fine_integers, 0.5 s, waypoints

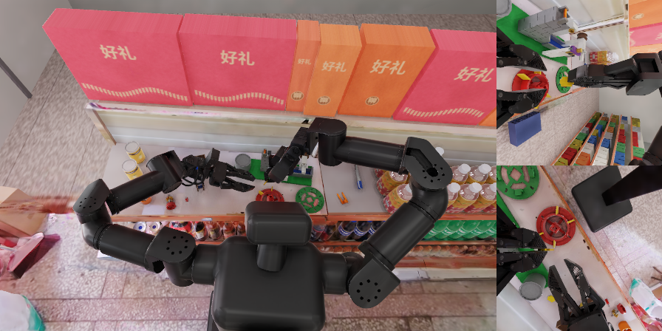R 364 0 149, -1 34 -94, 47 83 30, 3. L 358 65 110, -2 -93 -37, -100 2 -1, 32. Camera -167 46 1088, 53 3 -85, 8 -100 1
36400,-21,14927,-7266,-29189,-5101,340,35825,6542,10985,14560,-14997,10033,3158

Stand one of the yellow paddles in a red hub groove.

36260,-5837,12173,-13812,-27169,-2365,0,35824,6543,10982,14549,-14995,10035,3214
